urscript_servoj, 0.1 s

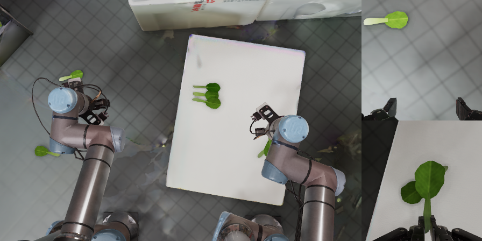R joints 71 -96 130 -123 -90 -25, 399 -280 105, 0 0 -100, -10 99 0, 11. L joints 85 -83 120 -127 -90 -195, 475 377 86, -1 0 -100, 20 -98 0, 88. Camera 381 -3 1340, 4 4 -100, 2 -100 -4
servoj([1.2309, -1.6794, 2.2720, -2.1526, -1.5750, -0.4320]) # right
rq_move(223) # right
servoj([1.4903, -1.4446, 2.0912, -2.2217, -1.5710, -3.4052]) # left
rq_move(0) # left

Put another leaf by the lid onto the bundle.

rq_move(255) # right
servoj([1.6939, -1.5035, 2.1976, -2.2688, -1.5699, -3.6933]) # left
